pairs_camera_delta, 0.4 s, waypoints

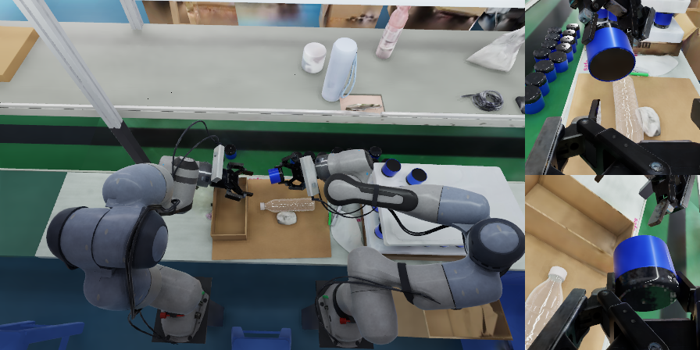R 64 -1 1121, -82 14 55, -24 -96 -12, 60. L -36 36 1109, 92 19 33, 0 86 -51, 88. Camera 1218, 1 -47 -88

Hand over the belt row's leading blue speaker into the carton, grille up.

R: position x=+0 y=+0 z=+0 grip=-39 | L: position x=+8 y=-26 z=+15 rotation rx=-31.3 ry=+12.7 rz=-18.6 grip=-1
